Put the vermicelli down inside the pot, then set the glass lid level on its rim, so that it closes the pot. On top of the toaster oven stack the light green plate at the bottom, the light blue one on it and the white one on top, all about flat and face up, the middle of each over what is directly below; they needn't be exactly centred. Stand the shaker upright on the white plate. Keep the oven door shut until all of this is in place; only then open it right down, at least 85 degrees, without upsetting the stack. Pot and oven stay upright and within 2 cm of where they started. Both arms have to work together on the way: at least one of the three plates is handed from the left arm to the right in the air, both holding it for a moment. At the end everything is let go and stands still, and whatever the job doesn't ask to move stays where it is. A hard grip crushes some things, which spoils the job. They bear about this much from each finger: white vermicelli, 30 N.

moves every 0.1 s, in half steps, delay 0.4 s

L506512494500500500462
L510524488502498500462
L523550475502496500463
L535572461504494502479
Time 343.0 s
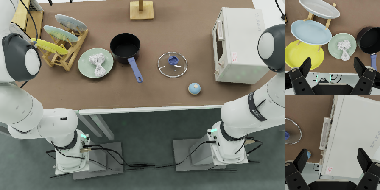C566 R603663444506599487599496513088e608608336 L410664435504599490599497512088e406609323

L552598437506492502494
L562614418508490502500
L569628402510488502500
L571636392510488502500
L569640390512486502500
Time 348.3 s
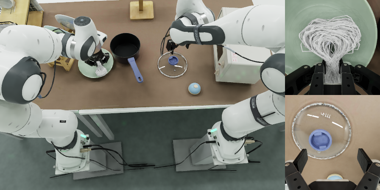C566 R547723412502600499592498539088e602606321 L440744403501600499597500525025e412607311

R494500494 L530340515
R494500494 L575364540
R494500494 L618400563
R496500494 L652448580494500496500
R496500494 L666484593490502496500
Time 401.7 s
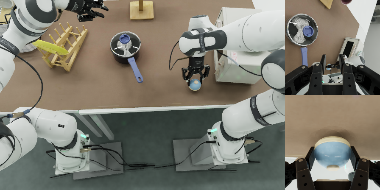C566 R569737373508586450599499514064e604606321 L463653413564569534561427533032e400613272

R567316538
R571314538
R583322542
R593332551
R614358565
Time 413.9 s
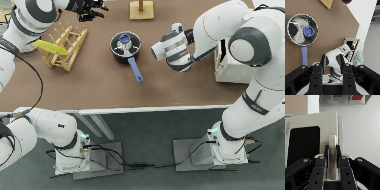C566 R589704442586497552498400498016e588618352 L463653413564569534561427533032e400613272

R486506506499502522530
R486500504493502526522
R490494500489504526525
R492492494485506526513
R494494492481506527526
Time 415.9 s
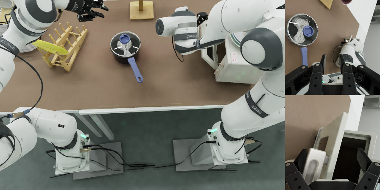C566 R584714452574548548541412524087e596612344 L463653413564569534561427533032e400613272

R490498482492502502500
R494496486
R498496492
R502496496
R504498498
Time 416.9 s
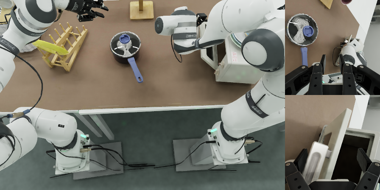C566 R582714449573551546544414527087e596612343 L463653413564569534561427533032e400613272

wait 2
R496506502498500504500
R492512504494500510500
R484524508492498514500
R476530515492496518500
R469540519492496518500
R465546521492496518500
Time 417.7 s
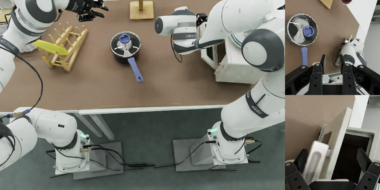C566 R583714449573551545544414527087e596612343 L463653413564569534561427533032e400613272

R461552521494496518500
R457560523494496518500
R461566523494498516500
R465570523494500516500
R471568523494500514500
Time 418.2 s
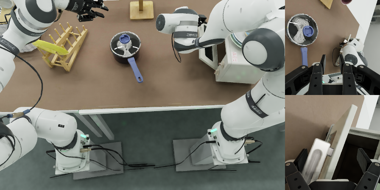C566 R581718448569559542549419532087e597612344 L463653413564569534561427533032e400613272

R475566523496502514500
R479556523496502514500
R483550522498502512500
R485538522500502510500
R487530522502502508500
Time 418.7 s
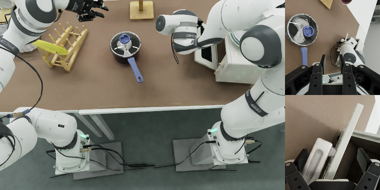C566 R577726448565564541553423537087e596613347 L463653413564569534561427533032e400613272

R482516518502504508500
R476506511502504506500
R466494505502504506500
R458484501504502506500
R454470497
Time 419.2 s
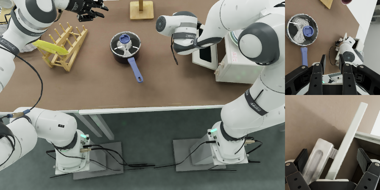C566 R576730449563567539555426539087e596614350 L463653413564569534561427533032e400613272

R454458495
R458436493
R460420493
R464398493
R466384493
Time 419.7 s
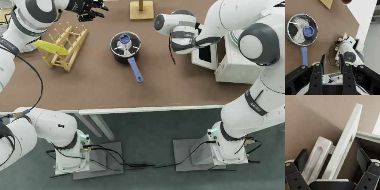C566 R573729448562568539557427538087e596614348 L463653413564569534561427533032e400613272

R472378497
R478378501
R482394506
R484410508
R484436510
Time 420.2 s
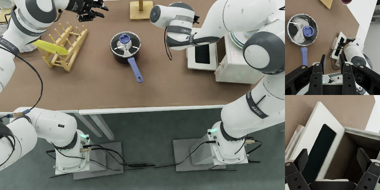C566 R568712445562568539557427537087e596611340 L463653413564569534561427533032e400613272

R482454512
R482476512
R482490512
R484500512
R484502512
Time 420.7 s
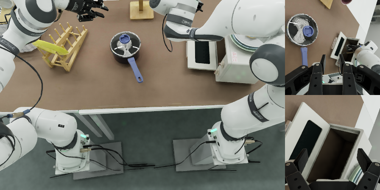C566 R568692444562567540557426537087e597608330 L463653413564569534561427533032e400613272

R484502512
R484502512
R488504510
R492508510
R498508508
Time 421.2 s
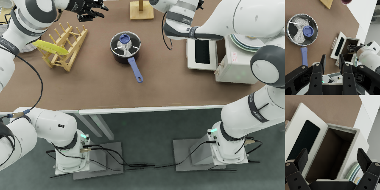C566 R568690444562567540557426537087e597607329 L463653413564569534561427533032e400613272

R500508506
R500504504
hold
hold
R500496498
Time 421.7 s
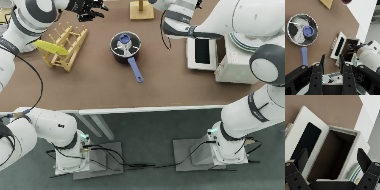C566 R566690445561568540557427537087e597608331 L463653413564569534561427533032e400613272

R502496498
R502496498
R504496498
R504496498
R502498498
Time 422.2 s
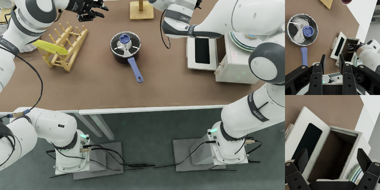C566 R565691446561569539558427537087e597608332 L463653413564569534561427533032e400613272

R502498498
R502498498
R502498498
R502498498
R502498498
R502498498
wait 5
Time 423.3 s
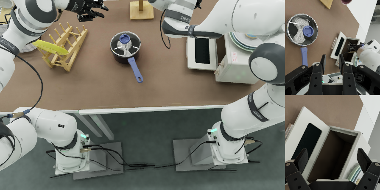C566 R565690446561569539558427537087e597608331 L463653413564569534561427533032e400613272

done
